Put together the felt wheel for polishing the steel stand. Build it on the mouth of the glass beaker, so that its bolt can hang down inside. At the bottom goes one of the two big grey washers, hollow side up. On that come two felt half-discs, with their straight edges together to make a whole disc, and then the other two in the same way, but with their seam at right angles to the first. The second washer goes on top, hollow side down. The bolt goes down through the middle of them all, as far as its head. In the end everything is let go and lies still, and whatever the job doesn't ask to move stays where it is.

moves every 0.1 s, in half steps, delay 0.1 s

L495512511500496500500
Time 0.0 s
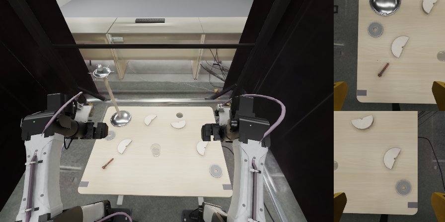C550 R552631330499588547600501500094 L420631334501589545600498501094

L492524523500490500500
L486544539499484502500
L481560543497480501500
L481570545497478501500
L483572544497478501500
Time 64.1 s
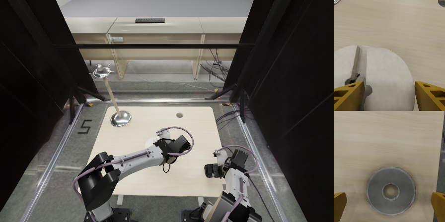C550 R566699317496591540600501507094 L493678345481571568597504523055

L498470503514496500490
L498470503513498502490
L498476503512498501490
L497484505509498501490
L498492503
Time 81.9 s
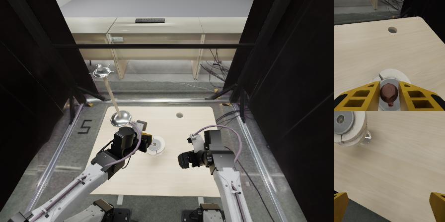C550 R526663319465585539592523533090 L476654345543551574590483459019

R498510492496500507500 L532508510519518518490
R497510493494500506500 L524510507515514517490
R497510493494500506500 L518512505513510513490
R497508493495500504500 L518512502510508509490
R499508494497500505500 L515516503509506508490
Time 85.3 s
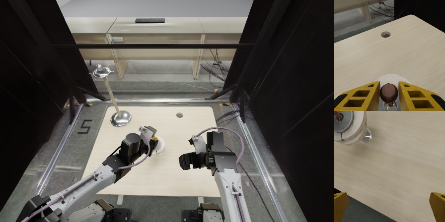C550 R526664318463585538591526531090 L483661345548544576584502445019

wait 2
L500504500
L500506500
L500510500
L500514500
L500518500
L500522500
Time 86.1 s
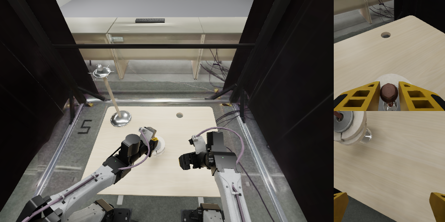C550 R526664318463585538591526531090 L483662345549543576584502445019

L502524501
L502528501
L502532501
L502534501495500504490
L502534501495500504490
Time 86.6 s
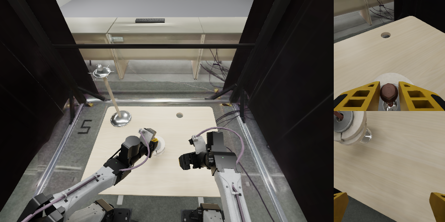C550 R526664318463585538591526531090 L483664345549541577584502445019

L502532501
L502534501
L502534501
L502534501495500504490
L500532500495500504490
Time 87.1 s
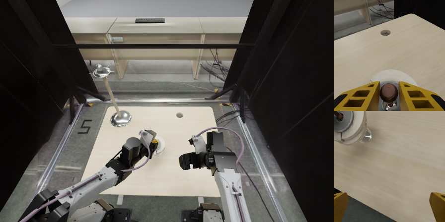C550 R526664318463585538591526531090 L483667345549541577584502445019

L500532500
L502532501
L502534501
L502534501
L500534500
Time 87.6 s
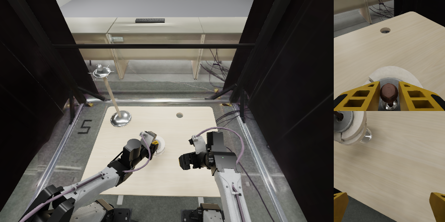C550 R526664318463585538591526531090 L483670345549541577584502445019

L500534500
L500528500
L500524500
L500518500
L502516501
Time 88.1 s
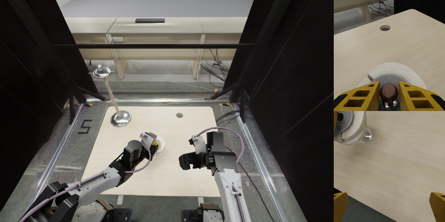C550 R526664318463585538591526531090 L483673345549542577584502445019

L502516501
L502516501
L502512501
L500506500
hold
hold
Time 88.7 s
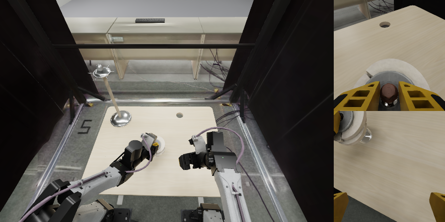C550 R526664318463585538591526531090 L483675345548544576584502445019

hold
L500500500500500500524
L500500500500500500524
L500500500500500500518
hold
hold
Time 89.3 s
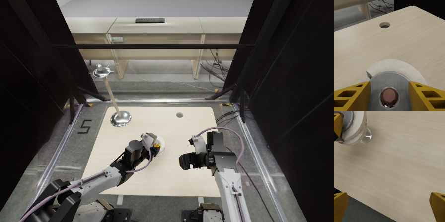C550 R526664318463585538591526531090 L483675345548544576584502445041

hold
L500486500504500498500
L500472500505500496500
L500450500510500492500
L502428501515500488500
L500430500505500496529
L499440497492500504529
L500426500483500510512
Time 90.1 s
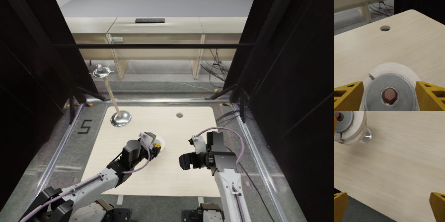C550 R526664318463585538591526531090 L481671343547548574584502445070

L502408501482500512500
L502400504484500509500
L502404504487500508500
L504428505
L506452509
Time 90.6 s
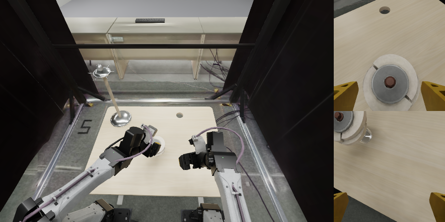C550 R526664318463585538591526531090 L480661341541565564584501445070

L504476505
L502482504
L504480505
L504480505
L504482505
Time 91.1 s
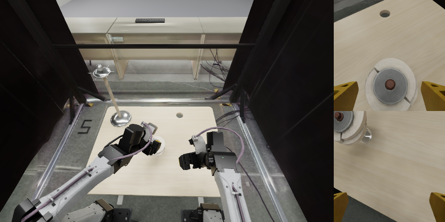C550 R526664318463585538591526531090 L481658342541565564584501445070

L502488504
L502494501
hold
hold
hold
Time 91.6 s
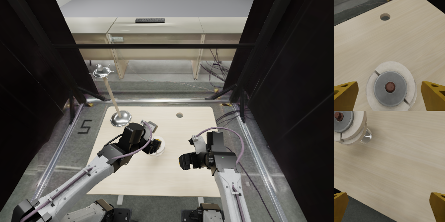C550 R526664318463585538591526531090 L481656342541564565584501445070

hold
hold
hold
hold
hold
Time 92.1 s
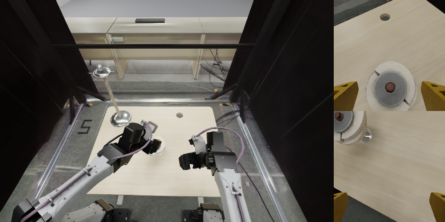C550 R526664318463585538591526531090 L481656342541564565584501445070

hold
hold
hold
hold
hold
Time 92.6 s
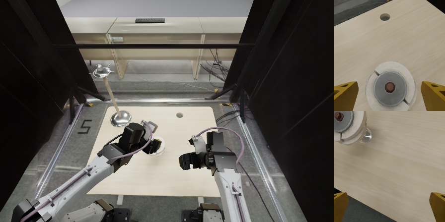C550 R526664318463585538591526531090 L481656342541564565584501445070

done
